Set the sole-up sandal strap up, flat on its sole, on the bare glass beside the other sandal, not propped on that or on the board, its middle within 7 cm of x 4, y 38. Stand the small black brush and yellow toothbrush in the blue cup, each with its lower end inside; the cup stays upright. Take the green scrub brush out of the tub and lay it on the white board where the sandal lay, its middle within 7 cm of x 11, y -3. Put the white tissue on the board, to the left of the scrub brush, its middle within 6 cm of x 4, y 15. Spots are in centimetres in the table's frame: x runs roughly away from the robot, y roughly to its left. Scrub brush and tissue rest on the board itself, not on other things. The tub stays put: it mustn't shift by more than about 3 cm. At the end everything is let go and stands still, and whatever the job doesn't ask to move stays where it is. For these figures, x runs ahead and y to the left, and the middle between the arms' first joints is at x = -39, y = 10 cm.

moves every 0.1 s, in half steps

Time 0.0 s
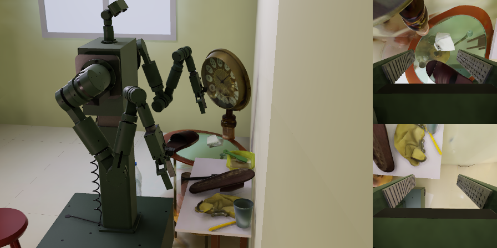C520 R488683588532595496492499400086e439671585 L525685800529596495488498401087e470668813

R511500513500498500500e504498504
R539502546502492500500e517494510
R568506592504484500500e532488519
R586512634506480501500e545482528
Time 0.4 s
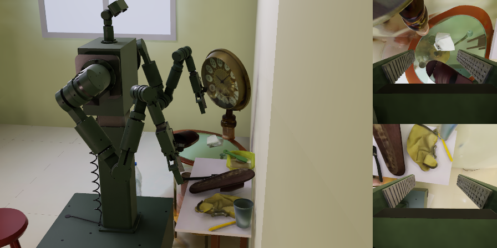C520 R499684604533595501500501400086e444669588 L525685800529596495488498401087e470668813

R587520666506478503500e556474535
R577530685505478506500e558468540
R561540691503480506500e561464544
R544550680501484506500e557460547
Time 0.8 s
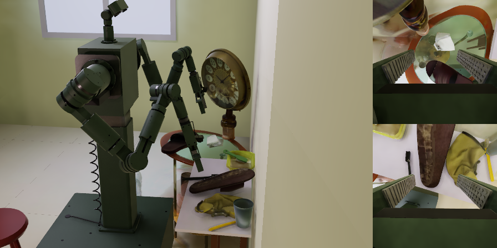C520 R515692645528596510516506401086e456661597 L525685800529596495488498401087e470668813

R528558658499490506500e551458547
R519558627497494506500e545460544
R513552593494498505500e536464539
R510540561e525472528
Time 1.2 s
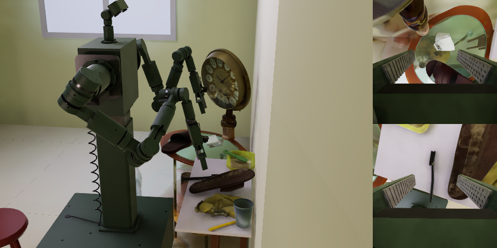C520 R519704671524597509519504402086e465654605 L525685800529596495488498401087e470668813

R507524531498502500500e514484515
R503508510e505494508
hold
hold
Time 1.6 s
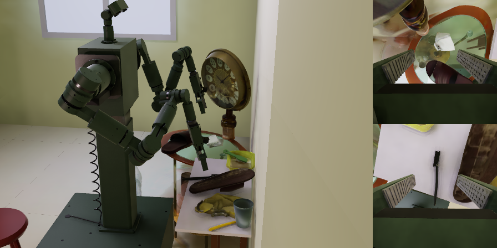C520 R520706674524597508518503402086e466652607 L525685800529596495488498401087e470668813

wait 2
R502502500498500502492
R502502500498500504492
R504504502499500508478
R508506501499500510484
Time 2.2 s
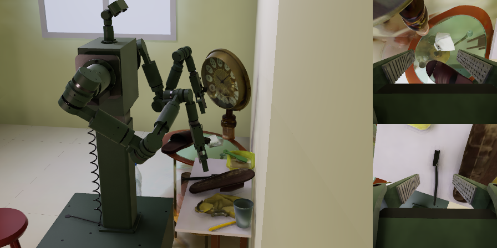C520 R521707674520598507518503402066e468650609 L525685800529596495488498401087e470668813

R508504501499500512475
R506506499497500512486
R506508501497500510481
R506510501499500508491
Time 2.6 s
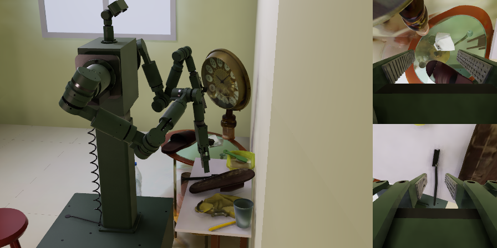C520 R522709674512599506517503402038e470647612 L525685800529596495488498401087e470668813

R504516502499500506493e496502519
R504522502e492508517
R500526504
R500526500
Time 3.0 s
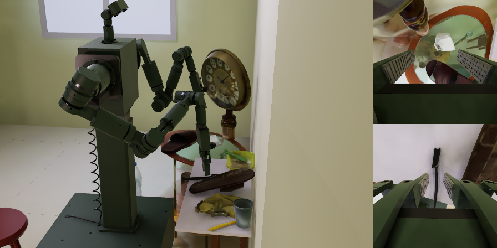C520 R523713674511599505517503402034e469648614 L525685800529596495488498401087e470668813

R500526500
R502526500
R502522500
R500520500
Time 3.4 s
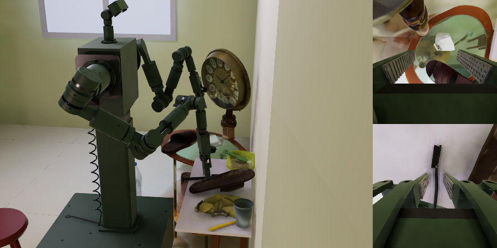C520 R523719675511599505517503402034e468650614 L525685800529596495488498401087e470668813

R500512500500500500480
R500504500500500500480
R500502500500500502474
R500500498500500502490
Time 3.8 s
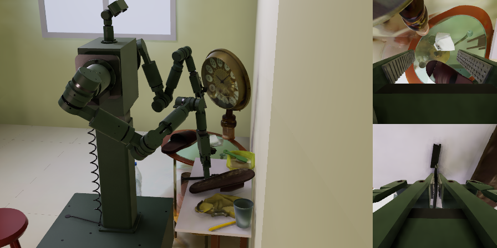C520 R524719675511599506518504402007e467650614 L525685800529596495488498401087e470668813

R500500498498500502493
R500500500498500502493
R498500502500500500493
R498488500
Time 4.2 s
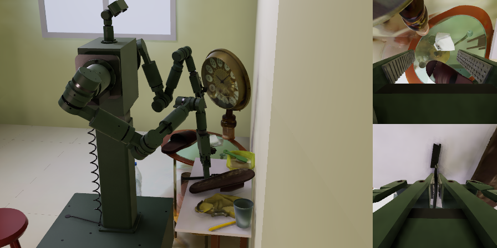C520 R523719675510599505518503402007e468650614 L525685800529596495488498401087e470668813

R500476498
R502472500
R502482502
R500482502e497500512
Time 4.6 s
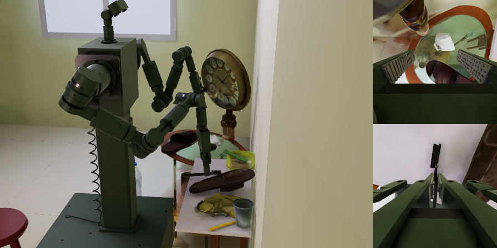C520 R524714674510599505518503402007e469648614 L525685800529596495488498401087e470668813

R498476500e499500512
R498474504
R502472502
R500472502
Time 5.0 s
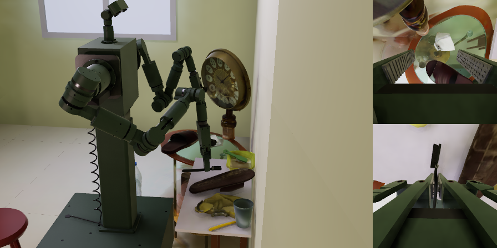C520 R523709674510599505518503402007e469647616 L525685800529596495488498401087e470668813

R500482500
R500494500
hold
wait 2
R508492481491504495493e504496498
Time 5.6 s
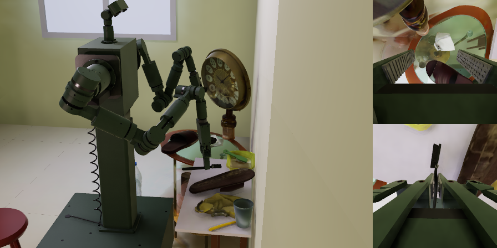C520 R523707674510599505518503402007e470647616 L525685800529596495488498401087e470668813

R525468431474512481493e507492489
R540434381456520460493e512488479
R545402363450526447493e516484474
R534382374456528442493e514482475
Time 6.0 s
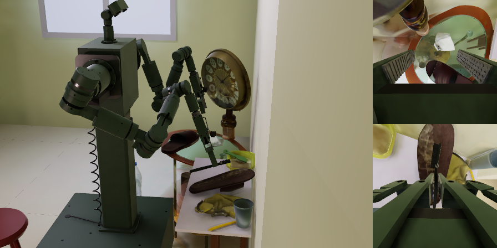C520 R531693651535590473498472404007e472644612 L525685800529596495488498401087e470668813

R519390406469524447493e512484479
R507430447482514466493e507490485
R502476482495504488493e502496496
R502496498
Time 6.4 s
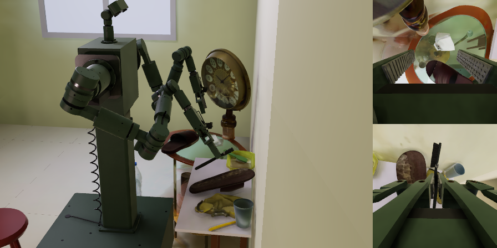C520 R533677637553572455478461411007e474642609 L525685800529596495488498401087e470668813

hold
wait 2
R511498485497504492493e499500494
R537492444491514475493e499502472
R564484395483524455493e498502444
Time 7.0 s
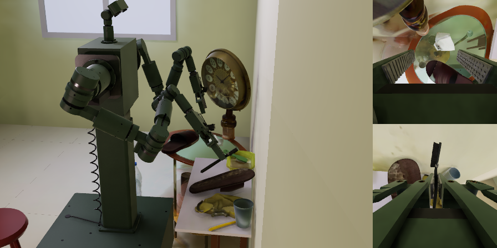C520 R537676632557566450470461413007e474642606 L525685800529596495488498401087e470668813

R575474364478524438493e496502424
R572464354475516430493e489502409
R559464363473506432493e482500405
R541472385474494440493e477498412
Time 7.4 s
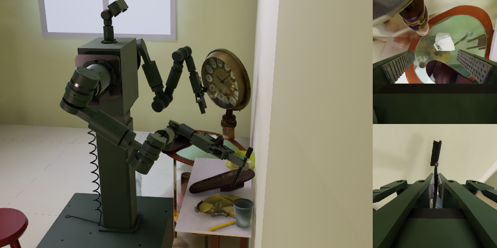C520 R554668600575515435440472425007e471642585 L525685800529596495488498401087e470668813

R523484413477486454493e476498418
R510496441483484470493e478498438
R503502466490488485493e484498461
R499502486496496496493e495498486
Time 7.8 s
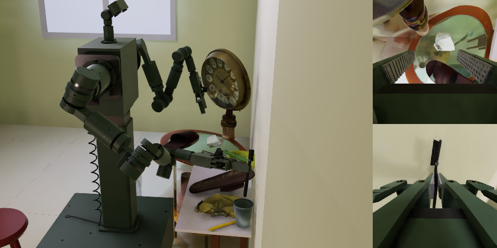C520 R556667589581493442442476422007e467642573 L525685800529596495488498401087e470668813

hold
hold
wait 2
R506532501502494500493e492510501
R512604501502482500493e476530496
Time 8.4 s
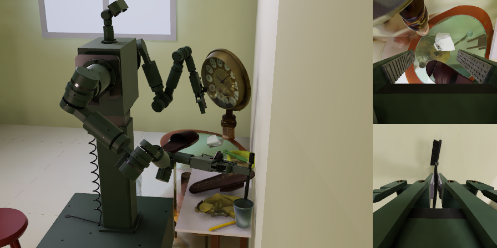C520 R558673589584493446446477419007e466643573 L525685800529596495488498401087e470668813

R506656499502474504493e461544494
R498630498503478506493e467534493
R496554496500490504493e485512495
R498508498
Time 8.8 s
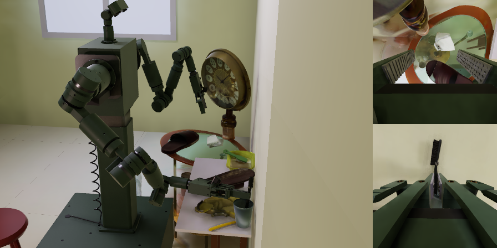C520 R558694589590496457457477413007e461649572 L525685800529596495488498401087e470668813

hold
hold
hold
R500500500500500500514
R500500502
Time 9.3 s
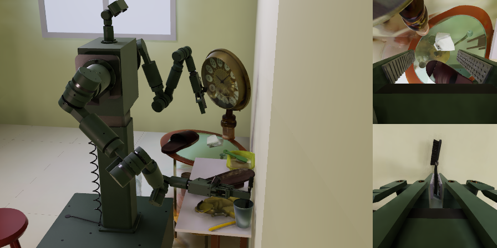C520 R558694589590496457457476413012e461649572 L525685800529596495488498401087e470668813

R502500504500500500513
R503500506500500500506
R503500506500500500518
R503500506500500500517
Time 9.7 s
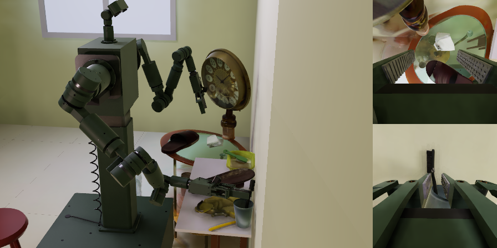C520 R558694590590496457457476413029e461649572 L525685800529596495488498401087e470668813

R495498509500500500523
R487496513500500500514
R487498513500500500509
R493500507
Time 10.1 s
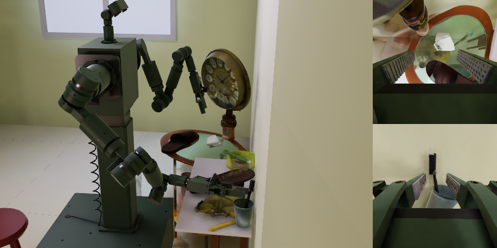C520 R556693592590496457457476413046e461650573 L525685800529596495488498401087e470668813

R491494507500500500495
R483488512500500500495
R481486512
R481488512
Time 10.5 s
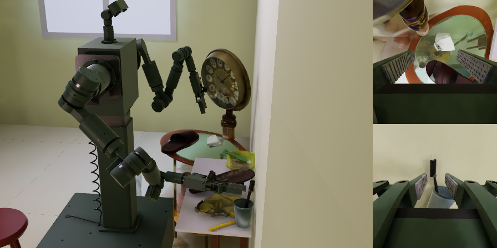C520 R553690594590496457457476413041e461650573 L525685800529596495488498401087e470668813

R481488512e492508499
R487492509500500500487
R494498503500502500487
R498500502500500500492
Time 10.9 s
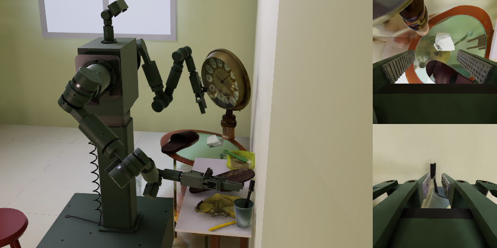C520 R551689596590496457457476413026e460651573 L525685800529596495488498401087e470668813

R498500502
hold
hold
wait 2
R498498498508504499500e500502504
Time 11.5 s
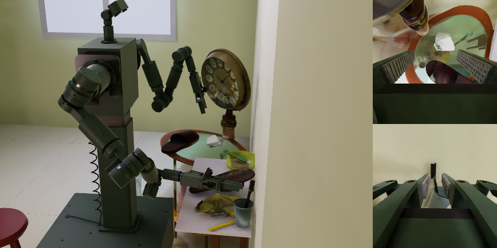C520 R550689596590496456457477413026e460651573 L525685800529596495488498401087e470668813

R495498492526514499500e501502508
R489500487548526501500e501504512
R477506490565534504500e501506514
R466514503573536507500e500506516
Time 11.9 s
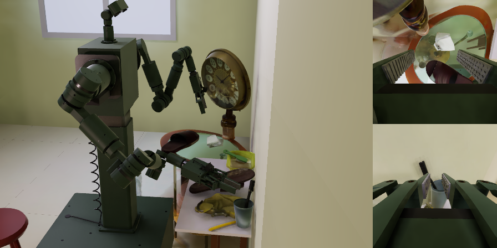C520 R546690593578519441438511422026e460652576 L525685800529596495488498401087e470668813

R458520518577536508500e500508516
R453520533573534509500e498510518
R454516541563528510500e498510516
R462512538549520507500e497508512
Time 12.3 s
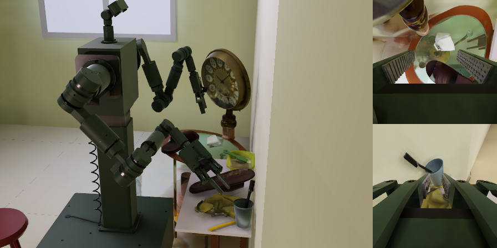C520 R536694600561555443421539453026e459653579 L525685800529596495488498401087e470668813

R478506524529512505500e499506508
R493502511510504503500e500502504
hold
hold
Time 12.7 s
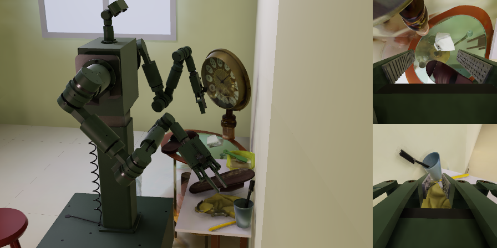C520 R534694602558561446419541459026e459654579 L525685800529596495488498401087e470668813

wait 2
R499504492504504500500e498500498
R499518472512516503500e497500488
R497536448525530508500e494498481
R493548434537542510500e489496471
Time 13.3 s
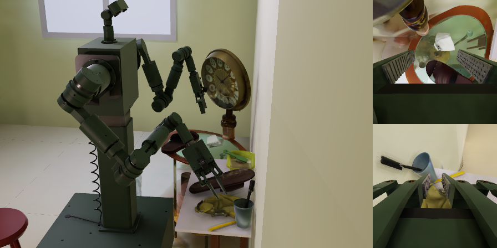C520 R534700594546571447412543480026e458654576 L525685800529596495488498401087e470668813

R487556429547554511500e487496467
R481558436555562511500e482496464
R479554450561564508500e480496462
R481542468563566506500e478498460
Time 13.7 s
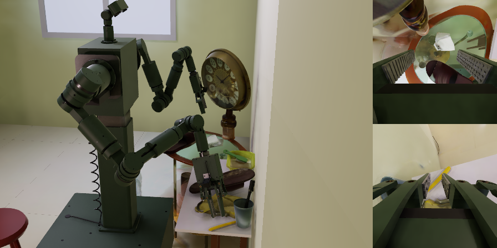C520 R529713583519593470414531541027e454653568 L525685800529596495488498401087e470668813

R486526485563564506500e480496466
R498510498559558504500e481498470
R504496504550550501500e481498476
R509490505540536498500e484500480
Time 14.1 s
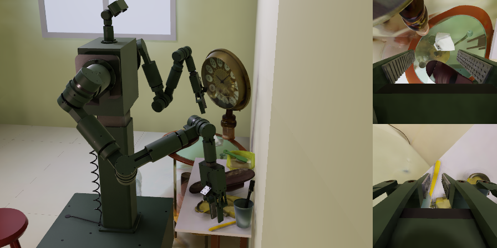C520 R529715583512599506440503580027e450652562 L525685800529596495488498401087e470668813

R506492503524520500500e491500489
R502496500508508501500e498500498
hold
hold
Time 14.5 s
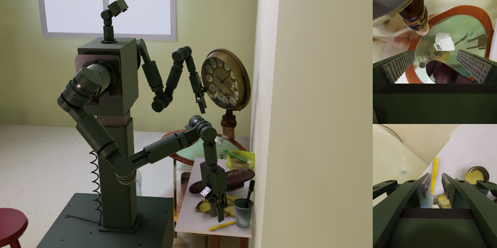C520 R530714583512598512445496583027e449653561 L525685800529596495488498401087e470668813

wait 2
R504512502
R507524505
R507526507
R504514504
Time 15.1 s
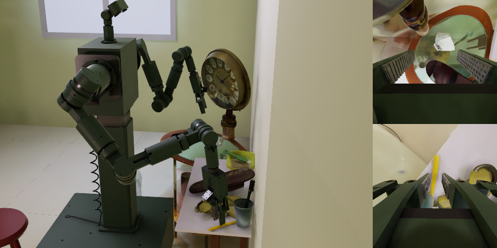C520 R531718584512598512445497583027e449653562 L525685800529596495488498401087e470668813

R504514504
R509522505
R507522505
R504518504
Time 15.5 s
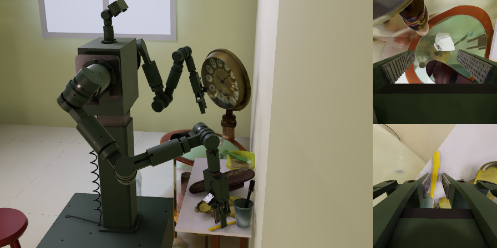C520 R533722585512598512445496583027e450654564 L525685800529596495488498401087e470668813

R502510502498498500487
R500504502498498500487
R500502500500500500477
R500500500500500500488
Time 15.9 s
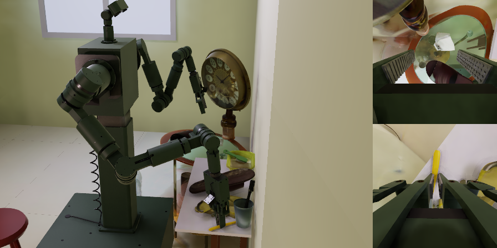C520 R533723585512599512445497583009e450654564 L525685800529596495488498401087e470668813

R500500500500500500492
R500500500500500500492
R500500500500500500492
R500490502
R498478504
R499472506
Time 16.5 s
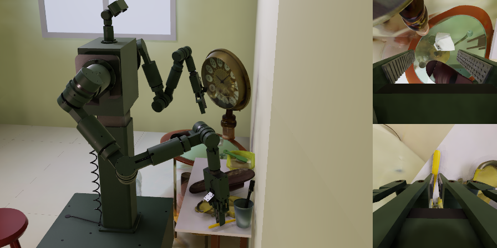C520 R532720586512599512444497583009e451654564 L525685800529596495488498401087e470668813

R498484504
R500486502
R498476504
R499472506
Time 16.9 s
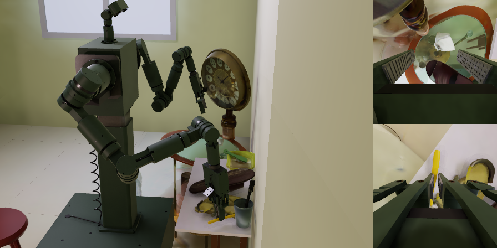C520 R532715587512599512444497583009e451653564 L525685800529596495488498401087e470668813

R498474504
R498476504
R500488502
hold
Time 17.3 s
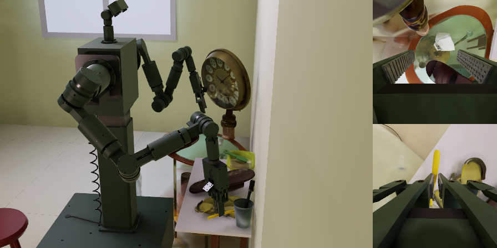C520 R532712587512599512444497583009e452652564 L525685800529596495488498401087e470668813

hold
hold
R500496496494492499492e502500500
R499484490473474495492e509496507
R504462481451452491492e520490514
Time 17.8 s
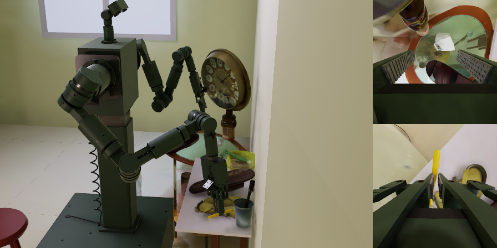C520 R532709585514599498433511573009e454651565 L525685800529596495488498401087e470668813

R510436483435436488492e528486519
R518408494426428487492e532484523
R521388510424428486492e535482527
R519382526428436483492e531484527
